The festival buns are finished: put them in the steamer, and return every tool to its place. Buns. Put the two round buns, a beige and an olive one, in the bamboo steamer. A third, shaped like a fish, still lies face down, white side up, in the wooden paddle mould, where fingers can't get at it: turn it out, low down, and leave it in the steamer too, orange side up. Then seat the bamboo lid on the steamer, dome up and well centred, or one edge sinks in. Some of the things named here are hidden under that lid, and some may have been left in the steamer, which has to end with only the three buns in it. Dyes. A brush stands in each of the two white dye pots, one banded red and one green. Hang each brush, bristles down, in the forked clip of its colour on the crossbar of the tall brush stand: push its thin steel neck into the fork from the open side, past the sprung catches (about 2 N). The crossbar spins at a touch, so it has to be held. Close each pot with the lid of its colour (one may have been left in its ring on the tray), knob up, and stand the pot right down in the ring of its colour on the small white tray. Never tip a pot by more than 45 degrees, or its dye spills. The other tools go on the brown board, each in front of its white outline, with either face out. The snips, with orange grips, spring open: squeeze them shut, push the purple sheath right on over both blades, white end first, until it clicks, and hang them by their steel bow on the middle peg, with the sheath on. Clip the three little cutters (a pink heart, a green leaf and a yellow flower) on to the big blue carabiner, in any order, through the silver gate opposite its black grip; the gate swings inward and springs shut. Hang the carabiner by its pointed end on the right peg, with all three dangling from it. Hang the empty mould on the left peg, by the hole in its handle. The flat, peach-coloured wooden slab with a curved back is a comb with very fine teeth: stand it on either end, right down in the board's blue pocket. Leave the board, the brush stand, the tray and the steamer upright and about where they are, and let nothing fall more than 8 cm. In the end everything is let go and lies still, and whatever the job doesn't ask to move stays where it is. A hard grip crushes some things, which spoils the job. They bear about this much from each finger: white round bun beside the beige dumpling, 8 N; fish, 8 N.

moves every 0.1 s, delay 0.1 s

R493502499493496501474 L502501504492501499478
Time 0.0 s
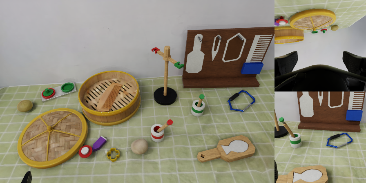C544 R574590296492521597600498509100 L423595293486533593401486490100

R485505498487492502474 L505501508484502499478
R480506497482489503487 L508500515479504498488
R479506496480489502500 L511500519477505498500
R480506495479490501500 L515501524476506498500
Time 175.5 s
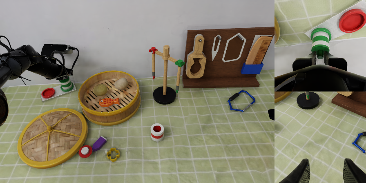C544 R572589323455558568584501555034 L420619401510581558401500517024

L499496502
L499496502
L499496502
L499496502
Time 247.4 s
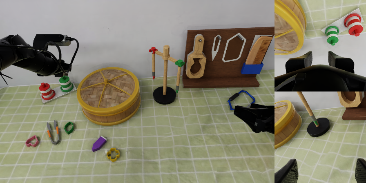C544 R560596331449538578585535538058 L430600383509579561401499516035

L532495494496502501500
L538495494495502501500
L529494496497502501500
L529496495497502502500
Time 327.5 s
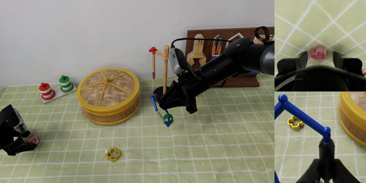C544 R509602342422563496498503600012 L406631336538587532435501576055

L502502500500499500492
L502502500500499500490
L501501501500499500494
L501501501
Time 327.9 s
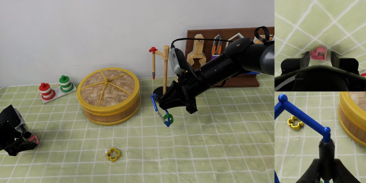C544 R509602342422563496498503600012 L407632337538587532435501576045

L500500500
hold
hold
L500500500500500500492
L500500500500500500492
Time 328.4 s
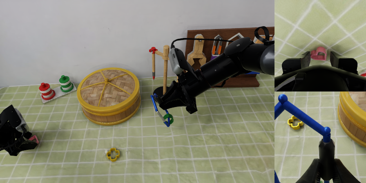C544 R509602342422563496498503600012 L407632337538587532434501575042

L500500500500500500485
L500500500500500500485
L500500500500500500485
L500500500500500500492
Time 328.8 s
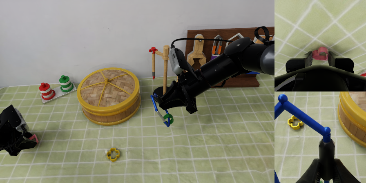C544 R509602342422563496498503600012 L407632337538587532434501575034

L500500500500500500492
L500500500500500500492
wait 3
L506488499500499499490
L512476498500498498490
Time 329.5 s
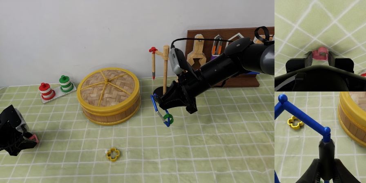C544 R509602342422563496498503600012 L407632337538587532434501575034

L525473496499496497490
L536476494499495495490
L544482491498494494490
L531487494498495496490
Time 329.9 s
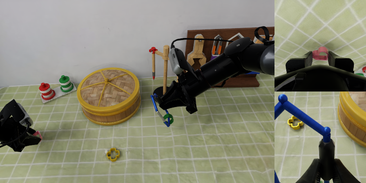C544 R509602342422563496498503600012 L415625335539586533431503573034

L529487497499494497490
L532486498499493497490
L539484496499492495490
L529487498500493496490
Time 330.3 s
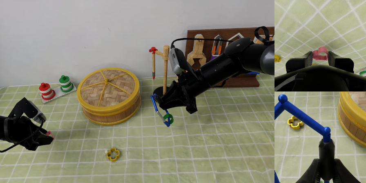C544 R509602342422563496498503600012 L426622333541585533428508568034

L528486498500493496490
L532485497500492496490
L539483496500492496490
L529487498500493497490
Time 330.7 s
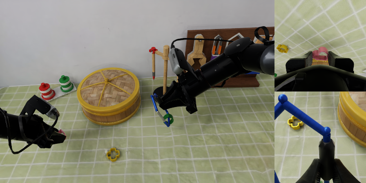C544 R509602342422563496498503600012 L437618331542584534424513563034

L528487498500493496490
L531486497500492496490
L538484496499492495490
L528487498500493496490
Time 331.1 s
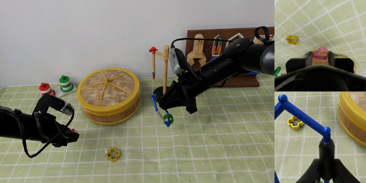C544 R509602342422563496498503600012 L448615330543583536420517558034

L528487498500493496490
L532486497500492496490
L539483497499491495490
L528486498500493496490
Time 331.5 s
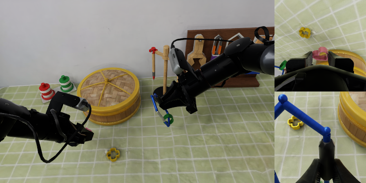C544 R509602342422563496498503600012 L459612328545581537417522552034

L527487498500493497490
L531486498501493497490
L538484496500492496490
L527486499501494497490
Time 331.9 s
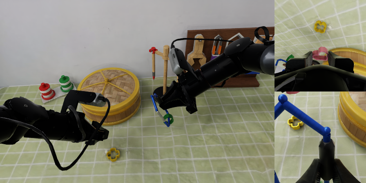C544 R509602342422563496498503600012 L470609326546580538415527545034

L527484500501494497490
L532481502502493496490
L539478501502492495490
L528481503503494496490
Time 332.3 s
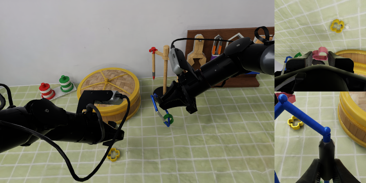C544 R509602342422563496498503600012 L481607323546580539413531538034

L529480503503493496490
L533479502503493496490
L540477501502492494490
L529482503502494496490
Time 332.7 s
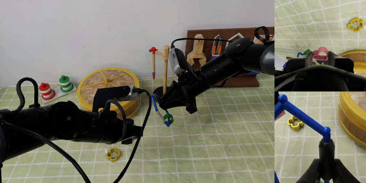C544 R509602342422563496498503600012 L491603322546579541412535532034

L527486503502494496490
L527489502502495497490
L528489502502495496490
L524488503502496496490
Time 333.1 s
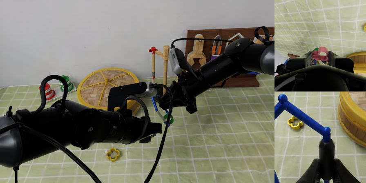C544 R509602342422563496498503600012 L500601320545578543411537525034

L520489503502497497490
L518489503503497497490
L514491506503498498490
L511493509502499498490
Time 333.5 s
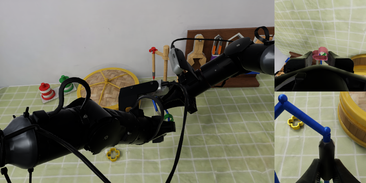C544 R509602342422563496498503600012 L506600320545577545411540521034

L509494511
L509494511502500499490
L509494511
L507494510
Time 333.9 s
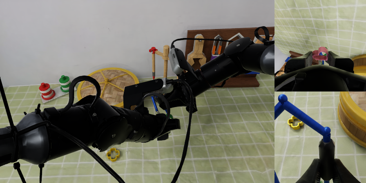C544 R509602342422563496498503600012 L508600321545577545411540521034

L504494508
L502494506
L502494505
L502494505
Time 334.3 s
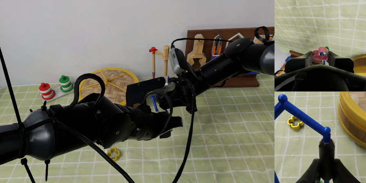C544 R509602342422563496498503600012 L509600322545577545411540520034

L502493505
L501495504
L500497502
hold
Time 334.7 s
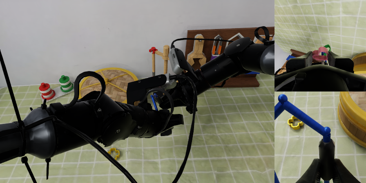C544 R509602342422563496498503600012 L510599323546576546411540521034

hold
L500499504
L501499508
L501501511
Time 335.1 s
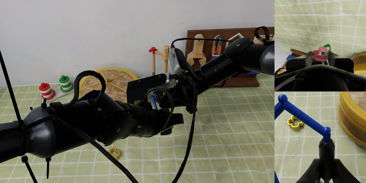C544 R509602342422563496498503600012 L510598324545576546411540521034

L501502511
L502504509
L503504507
L504505504
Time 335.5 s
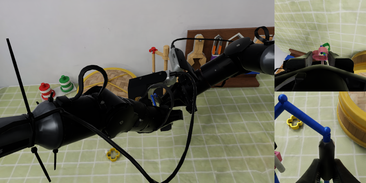C544 R509602342422563496498503600012 L510600326545577546411539521034

L504504504
L505505503
L506505503
L506504502
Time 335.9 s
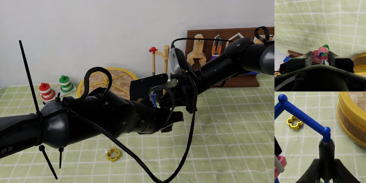C544 R509602342422563496498503600012 L510602327544578545410539521034

L506504502
L506505501
L506507501
L505504500
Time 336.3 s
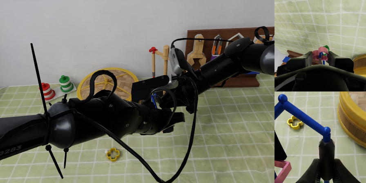C544 R509602342422563496498503600012 L511604328544577546410539520034

L503504499
L502502498
L502502498
L502502498
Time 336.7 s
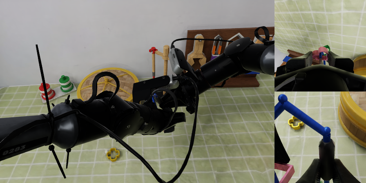C544 R509602342422563496497504600012 L512604328545576546411540520034

L502502498
L501503498
L501502499
hold
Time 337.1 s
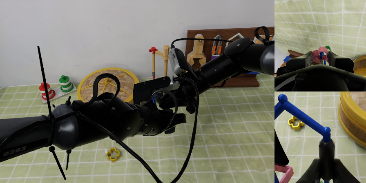C544 R509602342422563496497504600012 L512605328545576546411540521034

hold
hold
hold
L500500500500499499514
L500500500500499499513
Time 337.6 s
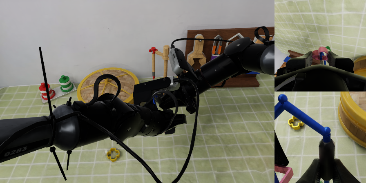C544 R509602342422563496497504600012 L513605328545576546411540521035

L500500500500499500509
hold
hold
hold
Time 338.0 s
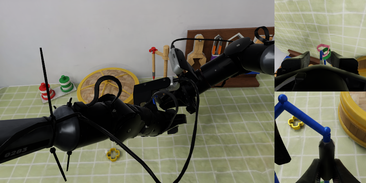C544 R509602342422563496497504600012 L513605328545576547411541520045

L496495487
L493489474
L479487472500498502511
L466486478500495505511
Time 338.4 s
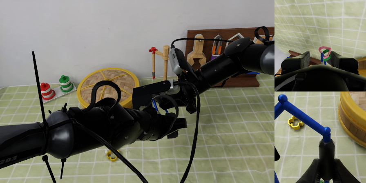C544 R509602342422563496498503600012 L512603323545576547411540520048

L465490486500494506506
L461496495500491508500
L458501502500490509500
L453504507500488510500
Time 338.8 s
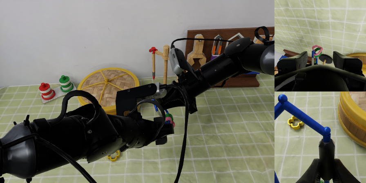C544 R509602342422563496498503600012 L501601319537578550407535515056

L464503507500491507500
L465508506499491509500
L463514507498491511500
L460518507498490512500
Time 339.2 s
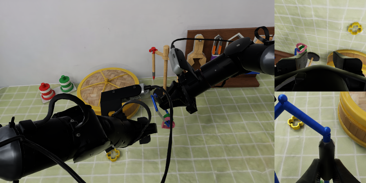C544 R509602342422563496498503600012 L491603321526581553404526506056

L460522507497490513500
L464524506496491513500
L469523504496492512500
L473520503496493511500
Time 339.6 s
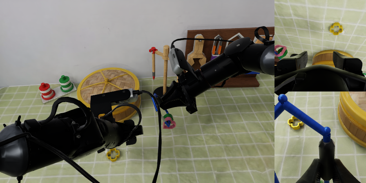C544 R509602342422563496498503600012 L480609323511585552401514497056

L479514502497494508500
L481512502498495507500
L483510501498495506500
L484510501498496506500
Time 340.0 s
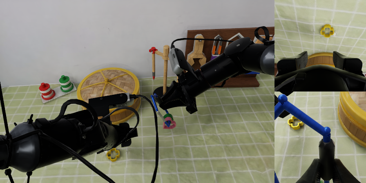C544 R509602342422563496498503600012 L476613324503586551401508493056

L484509501498496506500
L485509501498496506500
L485509500498496506500
L485508500498496505500
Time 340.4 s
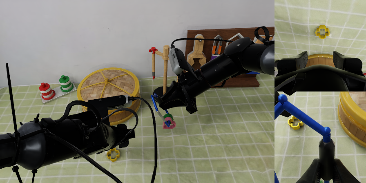C544 R509602342422563496498503600012 L473615325498587550400504491056

L487506500498497504500
L489504500499497503500
L491503499499498503500
L492503499499498503500
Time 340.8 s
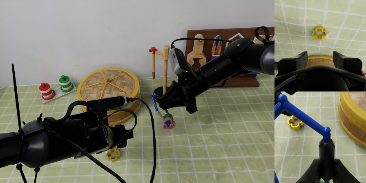C544 R509602342422563496498503600012 L472616325496587549401502489056

L492503499499498503500
L492503499499498503500
L494502499
L496501499
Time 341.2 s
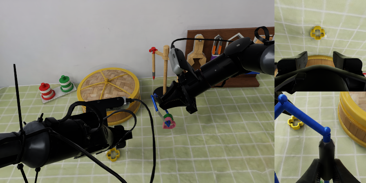C544 R509602342422563496498503600012 L471616325494587549401500488056

L498501499
hold
hold
hold
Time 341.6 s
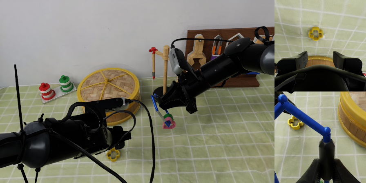C544 R509602342422563496498503600012 L470617325493587548401499487056

hold
L506508494
L511516487
L511515488
L509517494
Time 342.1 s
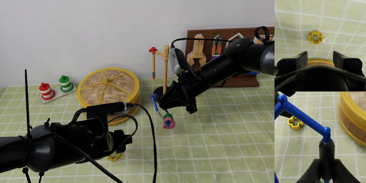C544 R509602342422563496498503600012 L470620323491587548401497486056

L507517500
L507519501
L508517501
L508513501
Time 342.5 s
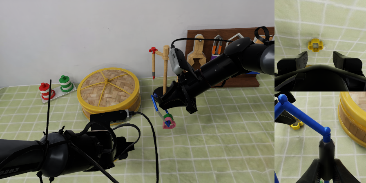C544 R509602342422563496498503600012 L471626322490587548401496485056

L507510501
L506509501
L505509501
L505509501
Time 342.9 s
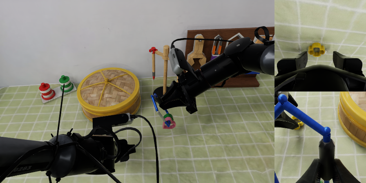C544 R509602342422563496498503600012 L471629323490587548401497486056

L504509502
L504506501
L504503500
L504501500
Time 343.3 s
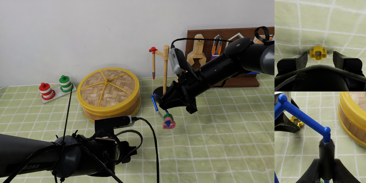C544 R509602342422563496498503600012 L472632323491587549401497487056

L504501500
L503501500500501498492
L504500500500501498492
L503500500500500499491
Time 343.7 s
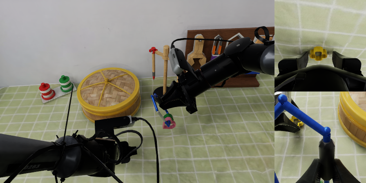C544 R509602342422563496498503600012 L472632323491587549401498487053

L501500500500500499495
hold
hold
hold
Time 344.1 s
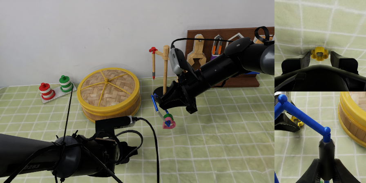C544 R509602342422563496498503600012 L473632323493587549401499487044

hold
L500500500500500500492
L500499500500500500492
L500500500500500500485
L500500500500500500485
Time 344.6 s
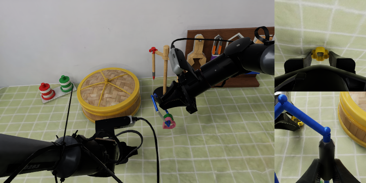C544 R509602342422563496498503600012 L473632323493587548401499487038

L500500500500500500485
L500500500500500500492
L500500500500500500492
L500500500500500500492
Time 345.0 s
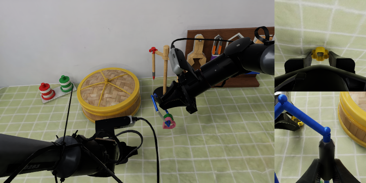C544 R509602342422563496498503600012 L473632323493587548401499487037

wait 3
L504487499500501499490
L507474499500502498490
L524463497500505492490
L538457497501508486490
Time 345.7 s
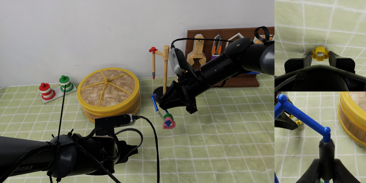C544 R509602342422563496498503600012 L474628323495587548401501489037

L550456495502511483490
L555455494502513481490
L559454494503514480490
L560453494504515480490
